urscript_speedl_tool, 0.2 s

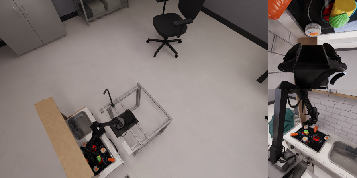R -311 1287 17, 28 67 -69, 93 0 38, 56. Camera 1350, 0 87 49, 100 0 0

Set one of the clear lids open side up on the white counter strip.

speedl(in_tool([0.046, -0.002, 0.046, 0.00, 0.00, 0.00]), a=5)
rq_move(0)
